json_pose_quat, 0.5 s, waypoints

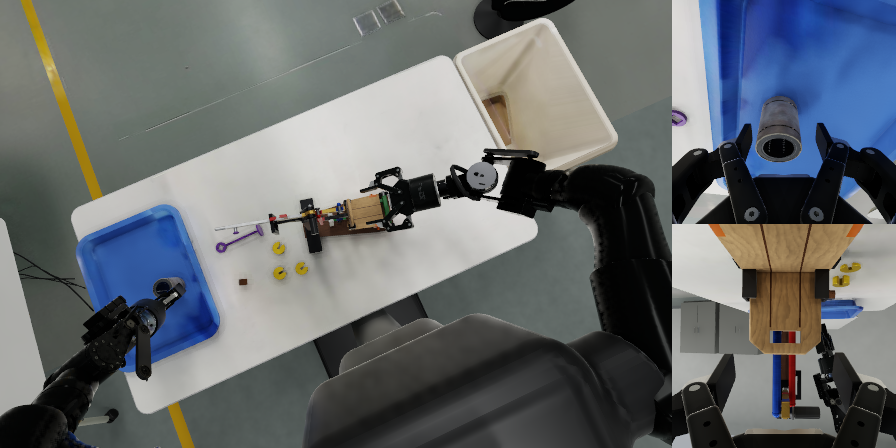R 338 -60 146, 15 90 -40, -99 16 -1, 75. L 297 477 73, 25 8 -96, -30 95 0, 68. Camera 235 51 926, 11 -4 -99, -33 -94 0
{"right": {"position": [0.338, -0.060, 0.146], "rotation": [0.417, -0.546, 0.636, 0.352], "gripper": 0.075}, "left": {"position": [0.297, 0.477, 0.073], "rotation": [0.131, -0.150, 0.980, 0.019], "gripper": 0.068}}

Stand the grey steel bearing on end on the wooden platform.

{"right": {"rotation": [0.413, -0.550, 0.635, 0.351], "gripper": 0.076}, "left": {"position": [0.327, 0.478, 0.043], "rotation": [0.125, -0.147, 0.981, 0.013], "gripper": 0.069}}
